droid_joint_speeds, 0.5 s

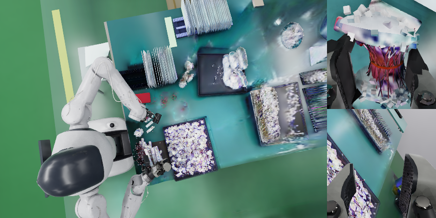R joints -52 -23 18 -128 -101 39 20, 429 -130 213, 89 44 12, 17 -57 81, 39. L joints -14 -35 26 -121 -5 31 -57, 333 191 63, 12 -6 -99, -54 -84 -1, 39. Camera 440 71 1373, 2 12 -99, 98 -19 0

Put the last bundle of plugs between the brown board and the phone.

[0.00, 0.00, 0.00, 0.00, 0.00, 0.00, 0.00, 0.67, 0.06, 0.17, 0.05, -0.37, 0.22, 0.04, -0.04, 0.73]
